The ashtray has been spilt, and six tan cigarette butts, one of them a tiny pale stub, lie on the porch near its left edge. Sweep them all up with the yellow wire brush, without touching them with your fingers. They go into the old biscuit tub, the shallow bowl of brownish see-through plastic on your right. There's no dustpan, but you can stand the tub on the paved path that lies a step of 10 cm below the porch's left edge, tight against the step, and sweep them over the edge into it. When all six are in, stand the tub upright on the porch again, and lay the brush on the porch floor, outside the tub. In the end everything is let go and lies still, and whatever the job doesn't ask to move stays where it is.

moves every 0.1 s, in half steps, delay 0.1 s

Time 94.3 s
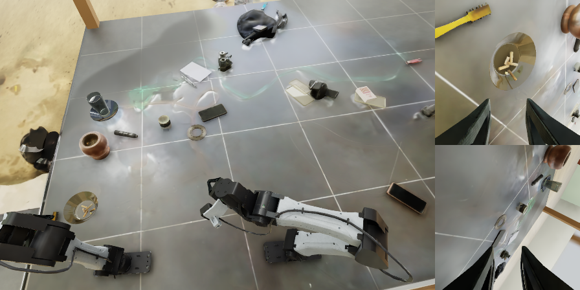C556 R490684338447558562436425515030 L349702310520582554526442577039

done
